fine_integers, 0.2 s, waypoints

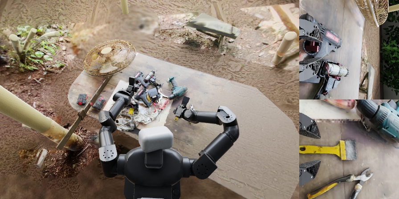R 472 -211 29, 34 -9 -94, -40 -91 -6, 49. L 789 159 61, 86 -22 -46, -25 -97 0, 35. Camera -103 11 1341, 48 2 -88, 3 -100 -1
47228,-21141,2944,30043,-6516,5505,4930,78884,15915,6128,25529,-3207,15588,3474

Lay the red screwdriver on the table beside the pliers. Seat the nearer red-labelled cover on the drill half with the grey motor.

48270,-20560,5777,29893,-6657,5767,4978,77277,15633,11301,25570,-4260,14694,6990
